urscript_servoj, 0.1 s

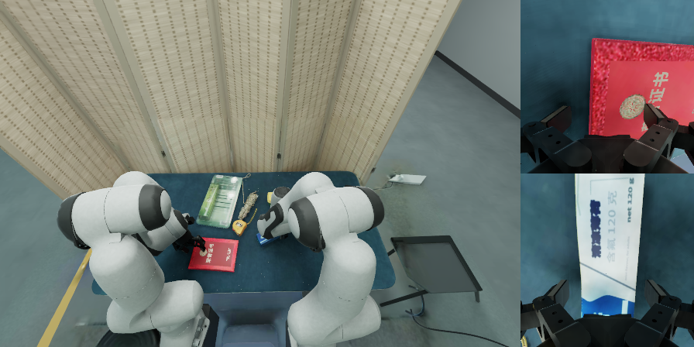R joints 12 16 6 -148 -4 164 32, 413 -109 30, -1 1 -100, -83 -56 0, 85. L joints 13 9 0 -160 -34 150 -1, 287 284 17, -19 -34 -92, 6 -94 33, 85. Camera -112 -48 1077, 65 3 -76, 6 -100 0
servoj([0.2085, 0.2769, 0.1041, -2.5882, -0.0654, 2.8586, 0.5608]) # right
rq_move(0) # right
servoj([0.2314, 0.1652, -0.0057, -2.7981, -0.5972, 2.6124, -0.0233]) # left
rq_move(0) # left

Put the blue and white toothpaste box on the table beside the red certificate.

servoj([0.2227, 0.3070, 0.0825, -2.5783, -0.0849, 2.8789, 0.5894]) # right
servoj([0.2296, 0.1864, -0.0215, -2.7862, -0.6161, 2.6210, 0.0097]) # left
